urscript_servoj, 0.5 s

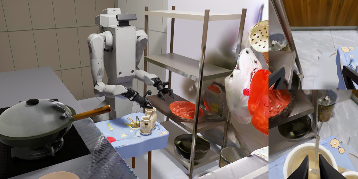R joints 1 0 10 104 35 -33 71, 510 31 181, 29 76 -59, 92 -39 -5, 16. L joints -32 5 2 -125 4 26 0, 435 245 187, 92 -1 -40, -1 -100 -1, 89. Camera 1936 -859 938, -83 43 -34, 46 89 0
servoj([0.0130, 0.0085, 0.1784, 1.8187, 0.6083, -0.5685, 1.2423]) # right
rq_move(209) # right
servoj([-0.5581, 0.0798, 0.0330, -2.1830, 0.0759, 0.4605, 0.0029]) # left
rq_move(2) # left

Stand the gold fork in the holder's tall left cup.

servoj([0.0679, -0.2048, 0.3669, 1.9390, 0.6818, -0.2485, 1.2232]) # right
rq_move(207) # right
servoj([-0.5611, 0.0796, 0.0328, -2.1801, 0.0757, 0.4546, 0.0031]) # left
rq_move(3) # left
